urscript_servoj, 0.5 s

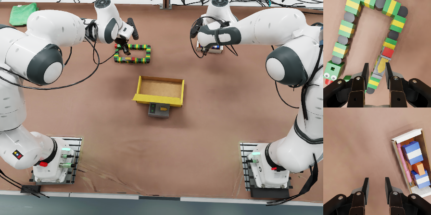R joints 31 32 -5 -106 1 138 -35, 580 -246 82, 1 -3 -100, 87 -49 2, 30. L joints -39 32 12 -108 -22 143 57, 572 202 84, 3 -14 -99, -94 -34 3, 30. Camera -142 -15 1094, 35 1 -94, 2 -100 -1
servoj([0.5381, 0.5524, -0.0861, -1.8493, 0.0210, 2.4139, -0.6127]) # right
rq_move(168) # right
servoj([-0.6762, 0.5632, 0.2111, -1.8856, -0.3784, 2.4996, 0.9933]) # left
rq_move(169) # left

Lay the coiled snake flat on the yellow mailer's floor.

servoj([0.4039, 0.6735, -0.0221, -1.6576, 0.0166, 2.3470, -0.9619]) # right
rq_move(169) # right
servoj([-0.5199, 0.7181, 0.1113, -1.6470, -0.3713, 2.4130, 1.2843]) # left
